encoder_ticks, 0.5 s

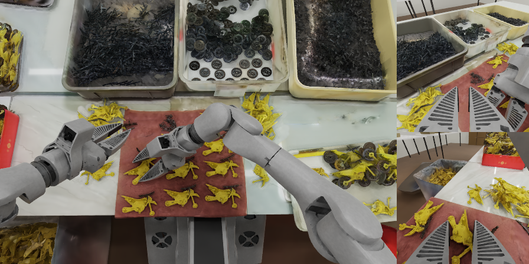R joints -33 -13 -69 -61 16 -8 65, 429 211 20, -28 72 -64, 93 36 0, 53. L joints 98 73 -15 -127 -72 55 -6, 520 242 140, 58 -40 -71, -57 -82 -1, 23. Camera 298 32 830, 30 0 -95, -1 -100 0
1672,1905,1258,1349,2231,1961,2792,53,3161,2879,1881,608,1231,2676,1974,23

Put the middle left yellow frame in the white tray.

1702,1900,1211,1358,2276,1975,2775,0,3380,2879,1762,715,1538,2459,1571,25
